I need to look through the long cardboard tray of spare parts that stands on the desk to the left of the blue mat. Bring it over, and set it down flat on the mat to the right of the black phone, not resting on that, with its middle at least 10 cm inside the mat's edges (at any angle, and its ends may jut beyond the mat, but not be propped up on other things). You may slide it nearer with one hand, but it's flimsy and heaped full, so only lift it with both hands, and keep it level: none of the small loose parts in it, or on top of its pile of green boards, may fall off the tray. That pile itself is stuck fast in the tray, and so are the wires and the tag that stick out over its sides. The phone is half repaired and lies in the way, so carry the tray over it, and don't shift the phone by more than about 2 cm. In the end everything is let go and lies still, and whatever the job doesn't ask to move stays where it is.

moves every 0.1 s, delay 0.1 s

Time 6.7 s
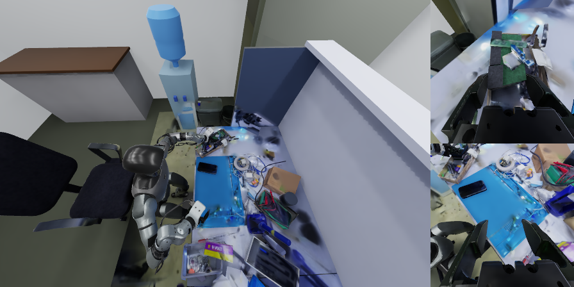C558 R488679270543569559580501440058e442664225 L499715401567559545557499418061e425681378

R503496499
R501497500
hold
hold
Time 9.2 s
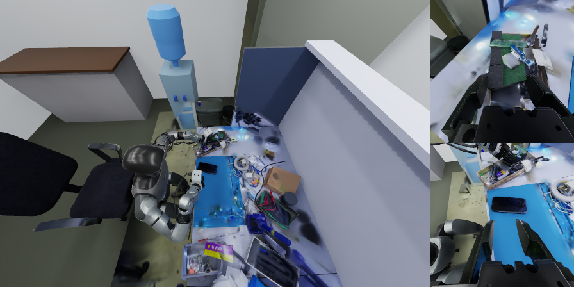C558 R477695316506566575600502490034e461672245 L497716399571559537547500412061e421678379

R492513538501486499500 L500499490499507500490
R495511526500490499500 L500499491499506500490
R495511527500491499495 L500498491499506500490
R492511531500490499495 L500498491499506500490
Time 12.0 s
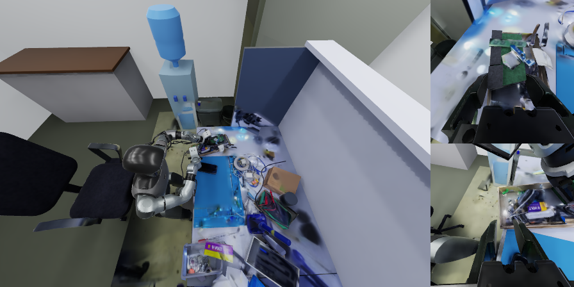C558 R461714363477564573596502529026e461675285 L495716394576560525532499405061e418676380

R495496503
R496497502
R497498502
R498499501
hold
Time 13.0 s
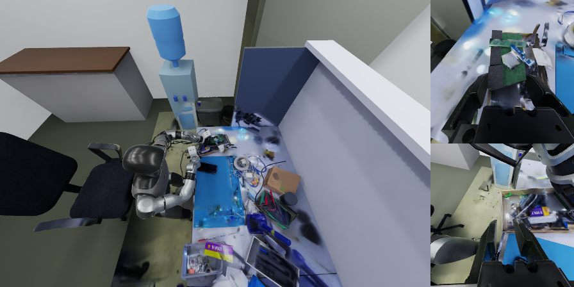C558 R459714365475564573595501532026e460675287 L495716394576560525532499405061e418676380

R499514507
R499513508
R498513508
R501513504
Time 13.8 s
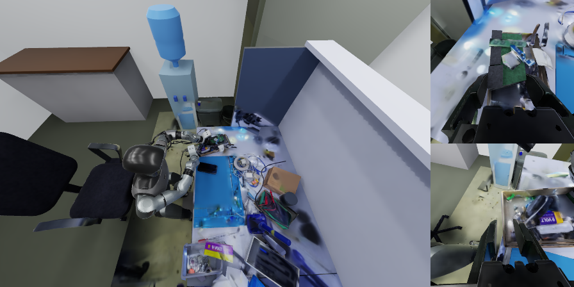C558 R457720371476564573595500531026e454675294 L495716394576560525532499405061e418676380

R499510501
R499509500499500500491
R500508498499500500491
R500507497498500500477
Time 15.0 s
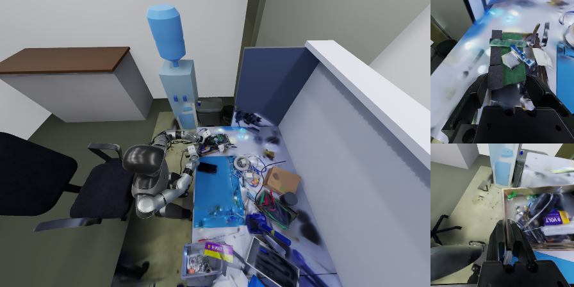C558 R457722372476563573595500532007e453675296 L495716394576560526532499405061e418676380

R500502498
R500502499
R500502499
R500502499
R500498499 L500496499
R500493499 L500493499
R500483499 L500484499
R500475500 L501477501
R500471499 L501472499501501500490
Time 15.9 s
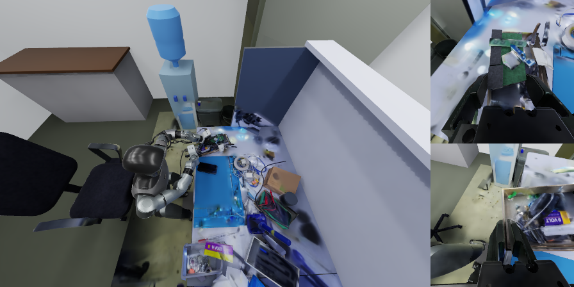C558 R457719371476565572595500531007e455675294 L495711393576560524532498405061e418674381

R500472497501501501493 L501472497
R499474492501502501493 L502475490501502501490
R500478487500503501493 L503478484501502500490
R500485481500505501493 L504487476501504500490
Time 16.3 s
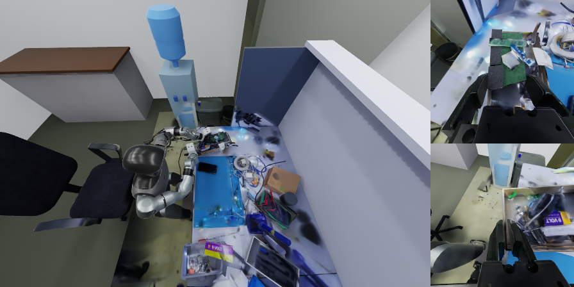C558 R457711368478565573596499530007e459674289 L496703390577560522529498404061e418670382

R500491476501506501493 L505492470501505500490
R500494473501506501493 L506497465501506501490
R499495470500506501493 L507499462501506501490
R500496475500505501493 L505499468501505500490e513510497
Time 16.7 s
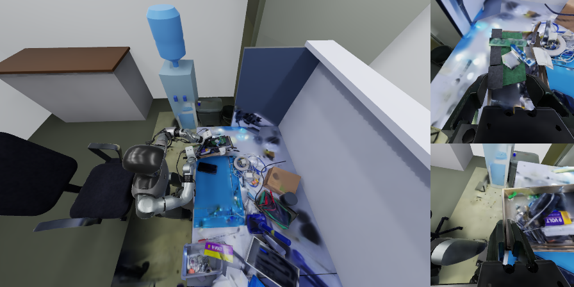C558 R458709359484564575598499522007e461677281 L499701377579560516521498402061e421671382

R499496475500505502493 L504500468501504500490e514513495
R499496473501506502493e495515477 L504501467502505501490
R499495472502506501493e493516475 L506500463502506500490
R500496470501506501493 L505501462501505500490
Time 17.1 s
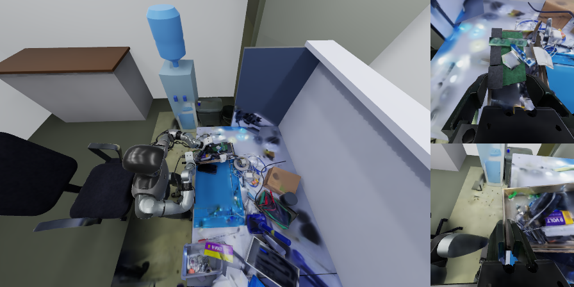C558 R459710351489565576599500514007e461681273 L500701365580560509513498401061e426674380

R500496470500505500493 L505501462501505500490
R499495470501506501493 L504501461502505501490
R498495470501506501493 L503502461502506501490
R498496470501506501493 L503502461502506501490
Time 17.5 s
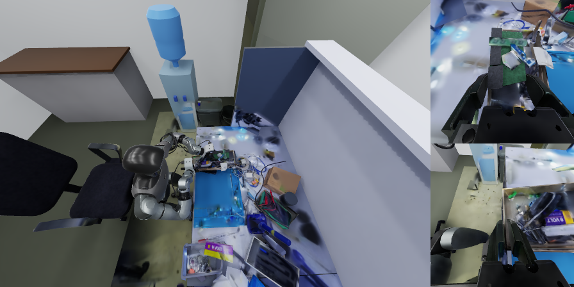C558 R460710338497565576600499504007e457685263 L502700349580559502504498400061e435679376

R498496471501505501493 L504502461502506501490e525517479
R498495471502505501493 L503502461502506500490e525516477
R498495471502506501493 L503501461502506500490
R498494473502506501493 L504500461503506499490
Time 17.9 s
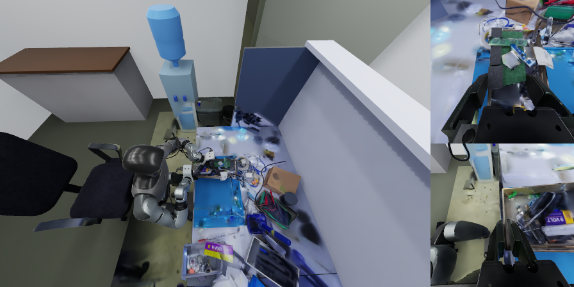C558 R460710327503565576600500496007e453687253 L503701334580560495496497400061e443685369

R499496472502506500493 L504502461504506499490
R498499472502505500493e485491465 L504504460503506499490
R498498478503504500493e487489469 L503504467503505499490
R498502481503504500493 L503508469504505499490
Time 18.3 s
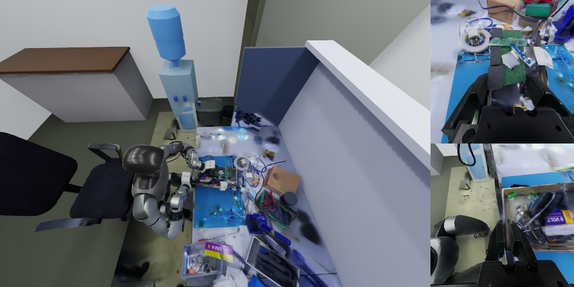C558 R460711316510566574599499488007e447686242 L504701320579560488488496401061e449688361

R497505481503504501493 L502512469504506499490
R498503487503502500493 L503508478504504498490
R499505491502501499493 L503509483504503498490
R499507492502501499493 L503511485504503498490
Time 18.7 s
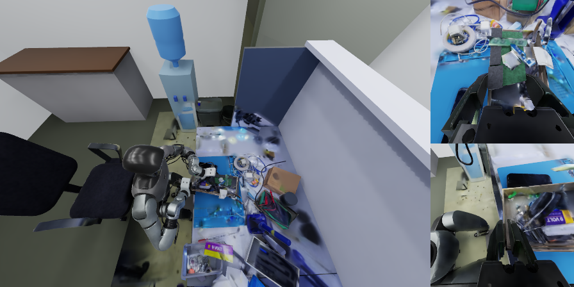C558 R460713310513566574598500483007e441683235 L504705312578560484483496402061e452690355

R498507492 L502510486504503498490
R499508496502501500493 L502510490503502498490
R498509498 L501511492503502498490
R498509498e497495495 L501511493503502498490
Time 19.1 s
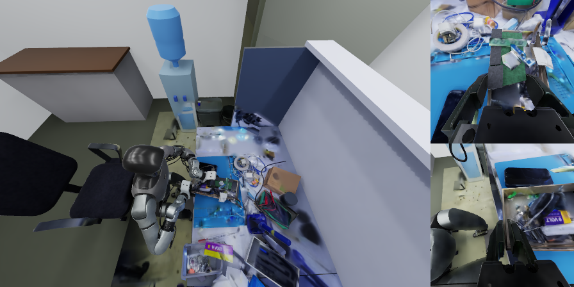C558 R460718307515565574598500480007e438681232 L505710308578561483481497402061e451691353

R499504499e500494496 L501505495503501497490
R498503500 L501504496503501498490
R497504501 L500505497503501498490
R498505501 L500506497503501498490
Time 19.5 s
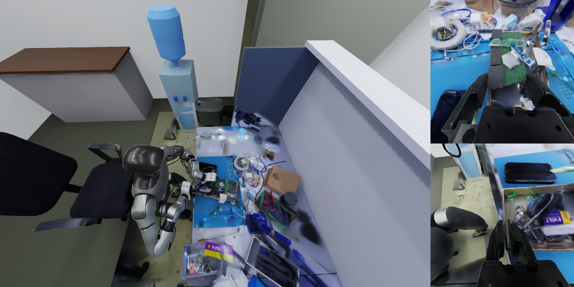C558 R460720306515565574598500480007e437680231 L505712307578560483481497402061e451692352

R498505501 L500505497503501498490
R498504501 L501505497503501498490
R498504501 L501504497502502498490
R497503501 L500503497
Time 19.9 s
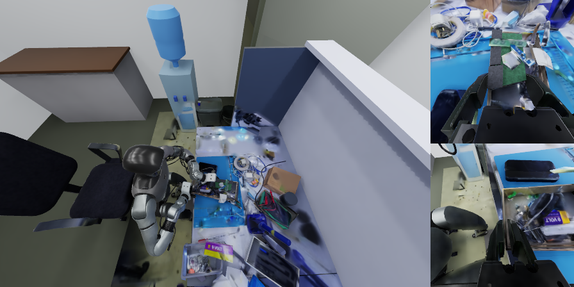C558 R461721307516564575598499480007e437681231 L505715308578560484481498402061e450693353

R497502500 L499501496
R497502499 L498501495
R497502498 L498501495
R497502498 L498501495
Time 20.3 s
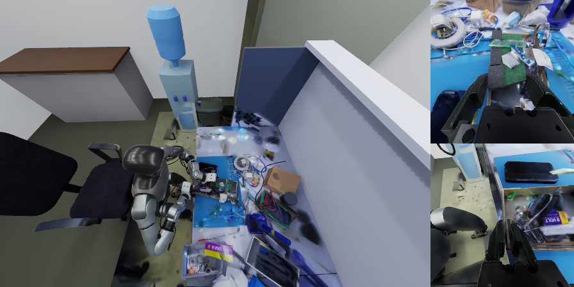C558 R461721307516564575598499480007e437681231 L505715308579559484481498402061e449693353

R496502499 L498501495
R497502498 L498501496
R497501498 L499501497
R498501499 L499501498
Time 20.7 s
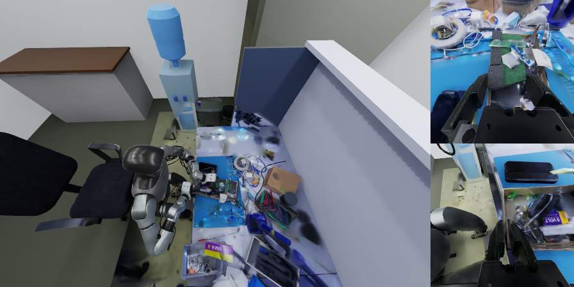C558 R461721307516564576598499480007e436681231 L505715308579559484481499402061e449693353

R498501499
R498501499
R498500500
R498501500
R498501500
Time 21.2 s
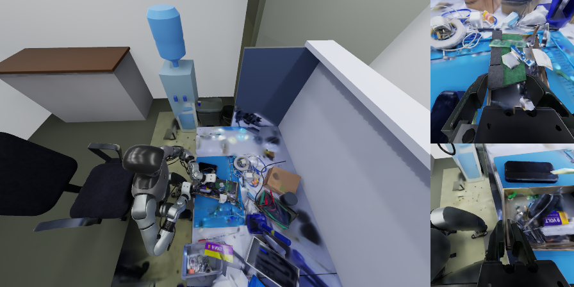C558 R461722307516564576598499480007e436681231 L505715307579559484480499402061e450693352

hold
hold
R498500500500500500514 L499500500500500501514
R498499500500500500511 L499499500500500501514
R499497500500500500508 L499497500500499501511
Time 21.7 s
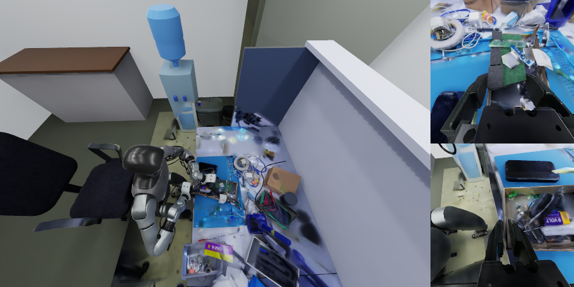C558 R459722306514565575598501481017e436681231 L505714306579558483479500402073e450693352

R502493501 L498497502
R503486500 L496494502
R504479500 L494490503
R507469494503502497508 L494484508499500500500
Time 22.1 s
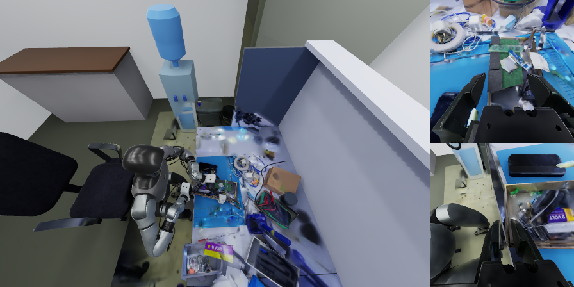C558 R458721305512567573598503481018e436679229 L505712306579558483479500402073e451692353

R511463487504503496508 L494479512499502499500
R515466480503505496522 L498481518499504497505
R515471481504505496518 L501486518498505497505
R516476485505505495509 L503491517498504498500
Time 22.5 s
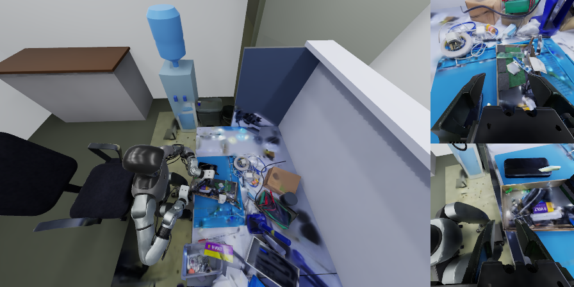C558 R459714296514568572597504477042e433671224 L505705312581555480475501403078e450689357

R515480490505504494500 L502494512498503499500
R515482494505503494514 L501496510498502499500
R515484494504503494514e497480495 L501498510498502499500
R515486493503504494508e498480496 L502498510
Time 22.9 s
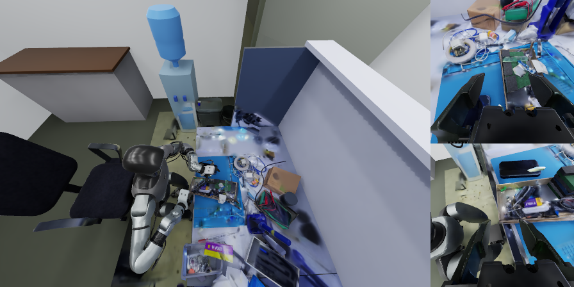C558 R460710292516567573597504475055e430664221 L505703315581552475470500405078e449687362

R514488495503504495500 L502498509499500499500
R513489497503503495500 L502498509499500499500
R514489497503503494500 L502498509
R513489496502503495500 L503498510500500500500
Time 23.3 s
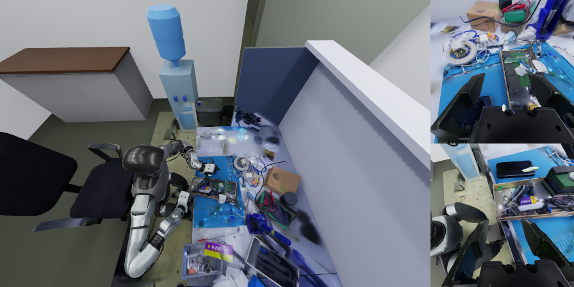C558 R461709289518567573596504473056e429658220 L506701317582551473468500405078e448686365

R513489495502503495500 L502499509500500500500
R513490497502502495500 L501500507
R512491500502502494500 L501501505
R512492502502502494500 L500502505
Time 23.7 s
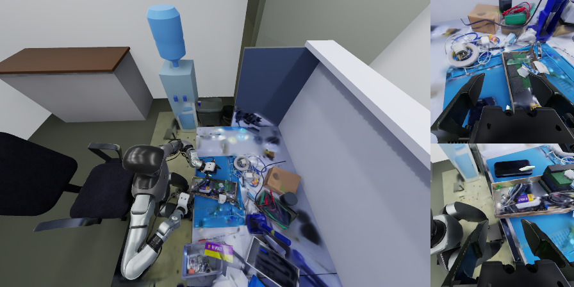C558 R462708288518566572596504472056e428656220 L506701318582550471467500406078e447685366

R511493502502502495500 L500502505
R510493502502501495500 L500502505
R510493502502501495500 L500502505
R509494501502501496500 L500502504
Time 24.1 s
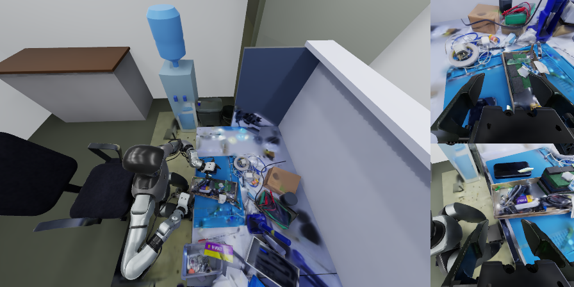C558 R463707288520565573596503472056e428656220 L506701318582550472467500406078e447685366

R506496501501501497500 L501501502
R503498500
hold
hold
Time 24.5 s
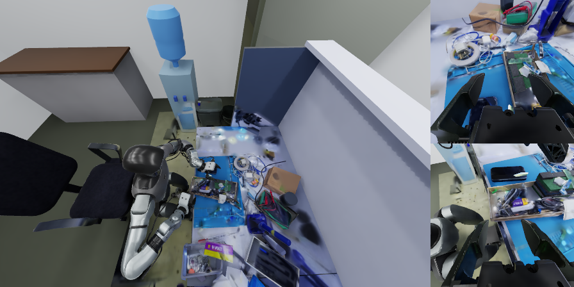C558 R465706288522564574596500471056e428656220 L506701319582551472468500405078e447685367

hold
hold
hold
hold
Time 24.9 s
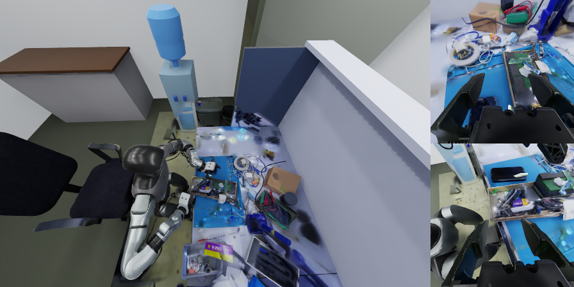C558 R465706288522564574596501471056e428655220 L506701319582551472468500405078e447685367

hold
hold
hold
hold
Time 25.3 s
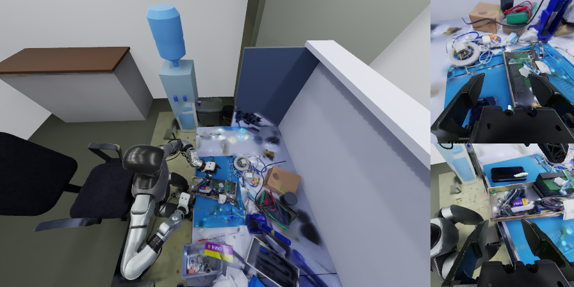C558 R464706288522564574596501471056e428655220 L507701319582551472468500405078e447685367

hold
hold
hold
hold
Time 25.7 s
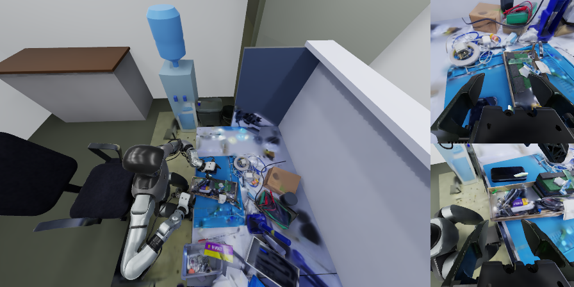C558 R464706288522564574596501471056e428655220 L507701319582551472468500405078e447685367

done
